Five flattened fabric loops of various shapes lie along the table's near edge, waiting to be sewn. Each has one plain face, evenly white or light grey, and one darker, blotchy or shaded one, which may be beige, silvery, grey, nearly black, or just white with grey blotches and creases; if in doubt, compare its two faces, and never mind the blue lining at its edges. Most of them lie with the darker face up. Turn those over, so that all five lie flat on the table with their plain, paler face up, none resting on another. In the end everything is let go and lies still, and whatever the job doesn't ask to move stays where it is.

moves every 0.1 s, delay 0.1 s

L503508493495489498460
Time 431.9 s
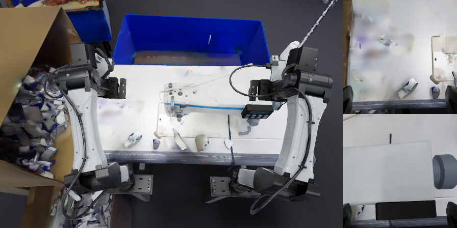C561 R584646351503586550600499494098 L446647355503588548600499495098

L506517485489479496460
L520529477484472495473
L530536470482468495493
L537541464482467496500
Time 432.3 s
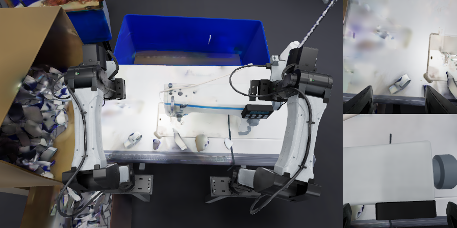C561 R584646351503586550600499494098 L452653353502592540600495507055

L535540461485465498500
L533538462490463500500
L532536465495463501500
L532537469500463503500
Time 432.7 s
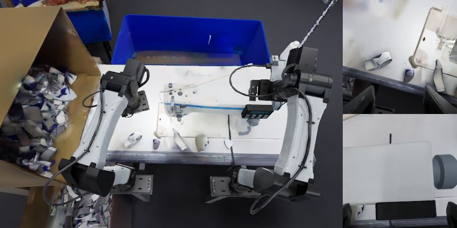C561 R584646351503586550600499494098 L469668343497597523595496531053

L531537474505464504500
L533538479510467505500
L533539482514469505500
L535542487517474506500
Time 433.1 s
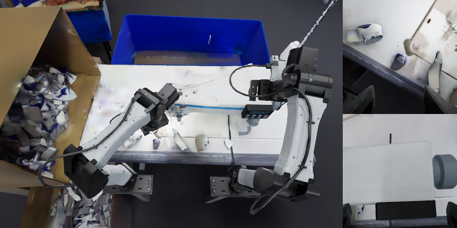C561 R584646351503586550600499494098 L483681333487597520586501551053

L537543490520478507500
L539542495522485508500
L541540498524490509500
L540540502524496511500
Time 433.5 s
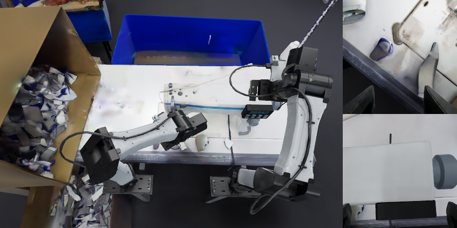C561 R584646351503586550600499494098 L498697327476592530580501561053

L539540504523501513500
L531531508519502511500
L527521510516503508500
L515505511512502504500
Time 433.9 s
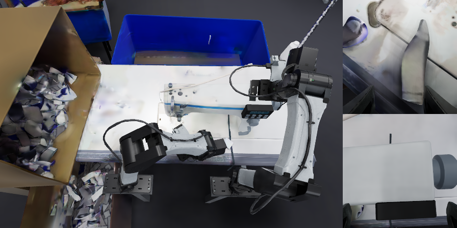C561 R584646351503586550600499494098 L511713325465583544581503558053

L506496509509501503500
L499492507507500503500
L497492506505500504500
L496492505505500504500
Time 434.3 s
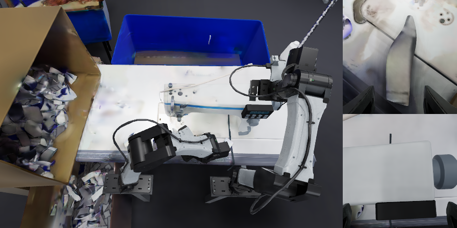C561 R584646351503586550600499494098 L514715327466580549582500558053

L496493504504500505500
L495494503503500505500
L493496501502501506500
L491497499500501505500
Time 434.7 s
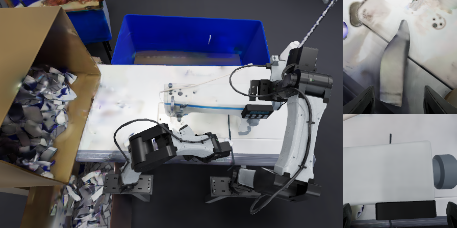C561 R584646351503586550600499494098 L515714328466579551581498558053

L493498499500500504500
L494499499
L496500499
L498501499
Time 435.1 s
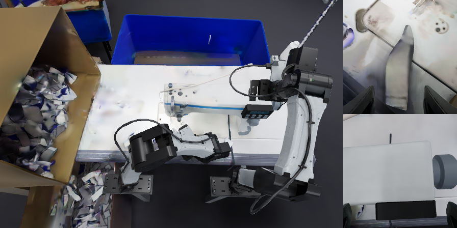C561 R584646351503586550600499494098 L513713328463577552582500558053

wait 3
L498509500499501500500
L497517501
L497524502499502500500
L501528503
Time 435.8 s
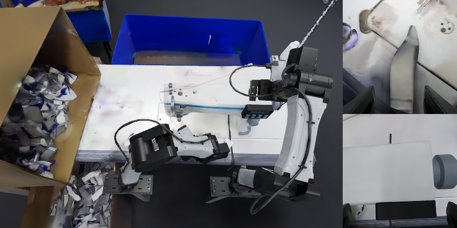C561 R584646351503586550600499494098 L511715327461576552582503558053

L506526503500502497500
L508522504500502496500
L508517504500502496500
L507513504500502496500
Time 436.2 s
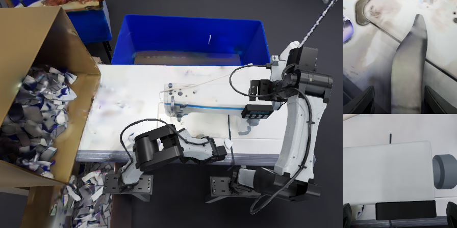C561 R584646351503586550600499494098 L511721327460576551582504558053

L506510503500502497500
L506507502500502497500
L505506502500502498500
L504506502
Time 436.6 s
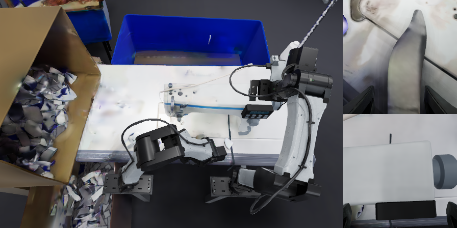C561 R584646351503586550600499494098 L511722327461576552582502558053

L504506503500502498495
L504506503500502498495
L503506502499502498494
L503506500499501499494
L502506499498500499494
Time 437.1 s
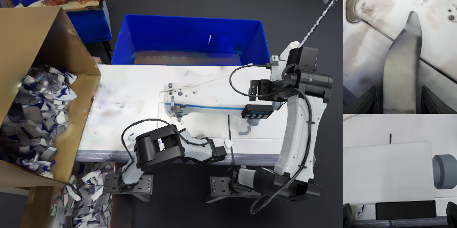C561 R584646351503586550600499494098 L512723328463575554583501556045

L501506498497500499494
L501506497497500499494
L500506497497499499494
L500506497497499499494
